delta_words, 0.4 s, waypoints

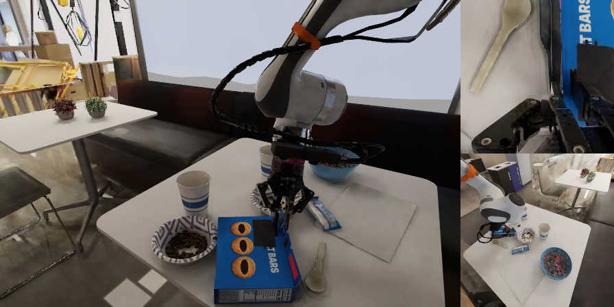R 110 389 462, -15 88 -46, -99 -16 1, 20. Camera 444, -1 42 91, 100 1 0

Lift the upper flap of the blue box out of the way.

R right 7 up 29 near 3 tipnear 1 tipright 8 open 8
